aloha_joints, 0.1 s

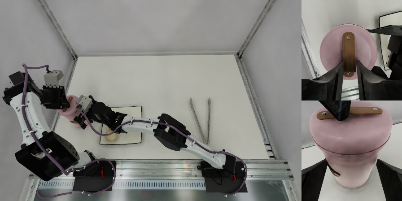R joints 70 153 125 24 0 -2, 250 386 115, 34 94 -7, 94 -34 0, 86. L joints 38 78 76 -66 27 41, 254 427 195, 52 -17 -84, -17 -98 10, 21. Camera -104 12 846, 50 3 -87, 1 -100 -3
[0.655, 1.368, 1.319, -1.154, 0.471, 0.711, 0.24, 1.220, 2.676, 2.181, 0.414, -0.008, -0.030, 1.00]

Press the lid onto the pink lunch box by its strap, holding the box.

[0.597, 1.295, 1.197, -1.037, 0.379, 0.676, 0.00, 1.220, 2.677, 2.185, 0.411, -0.008, -0.030, 0.91]
